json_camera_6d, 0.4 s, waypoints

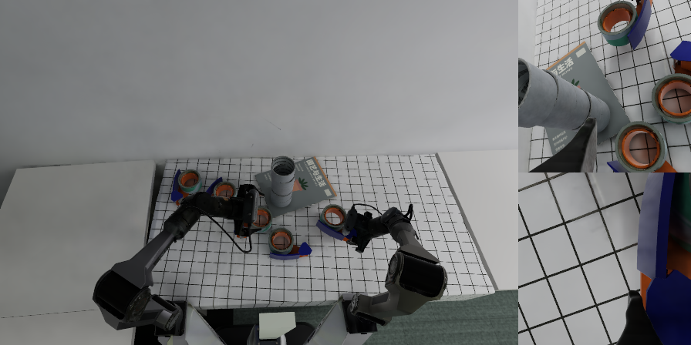R 330 226 1027, -28 37 88, 38 -80 46, 42. L 0 119 886, 71 15 68, -10 99 -12, 97. Camera 1066, 0 -52 -85
{"right": {"position": [0.330, 0.226, 1.027], "rotation": [-0.878, -0.471, -0.083, 0.384, -0.799, 0.463], "gripper": 0.042}, "left": {"position": [0.000, 0.119, 0.886], "rotation": [0.695, -0.016, -0.719, -0.098, 0.988, -0.116], "gripper": 0.097}}

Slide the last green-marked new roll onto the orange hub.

{"right": {"position": [0.339, 0.245, 1.059], "rotation": [-0.845, -0.533, -0.042, 0.453, -0.756, 0.472], "gripper": 0.072}, "left": {"position": [0.000, 0.117, 0.882], "rotation": [0.692, -0.006, -0.721, -0.096, 0.990, -0.100], "gripper": 0.098}}
